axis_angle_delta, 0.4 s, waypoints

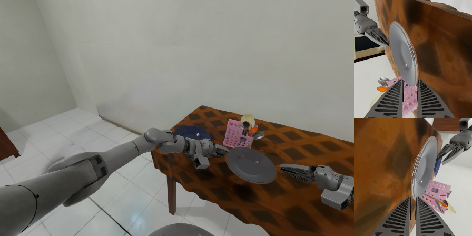R 341 -478 58, 76 52 -40, 16 45 88, 12. L 429 -222 66, 25 -87 -43, 18 48 -86, 35. Base. Camera -117 25 603, 86 0 -51, 0 -100 0

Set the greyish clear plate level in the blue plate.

right position: -0.1 0.1 -0.3; rotation: -0.80 0.49 0.35 0.2; gripper: 1.2
left position: 0.0 0.0 -0.1; rotation: 0.91 0.04 0.42 0.1; gripper: 3.5
base: 0.0 0.0 0.0
